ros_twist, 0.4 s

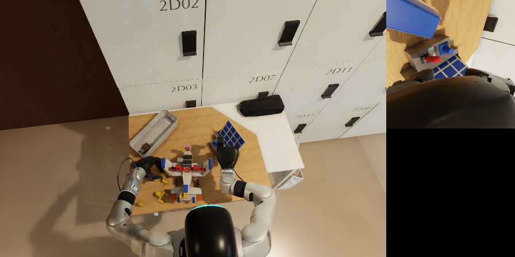R 398 -113 123, 71 5 -70, 68 23 70, 45, tips -31 56 132, -31 108 127, -56 43 54. L 316 159 56, -28 -57 -77, 96 -23 -17, 15, tips 6 73 128, 2 93 130, 43 42 58. Camera -32 39 1115, 47 -3 -88, -7 -100 0

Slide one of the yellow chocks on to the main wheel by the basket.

right_twist: {linear: {x: 0.000, y: 0.000, z: 0.000}, angular: {x: 0.00, y: 0.00, z: 0.00}}
right_gripper: {position: 0.049}
right_thumb: {thumb_x: 0.000, thumb_y: 0.000, thumb_z: 0.000}
right_index: {index_x: 0.000, index_y: 0.000, index_z: 0.000}
right_middle: {middle_x: 0.000, middle_y: 0.000, middle_z: 0.000}
left_twist: {linear: {x: -0.056, y: -0.019, z: 0.003}, angular: {x: -0.02, y: -0.06, z: 0.55}}
left_gripper: {position: 0.000}
left_thumb: {thumb_x: 0.000, thumb_y: 0.000, thumb_z: 0.000}
left_index: {index_x: 0.000, index_y: 0.000, index_z: 0.000}
left_middle: {middle_x: 0.000, middle_y: 0.000, middle_z: 0.000}
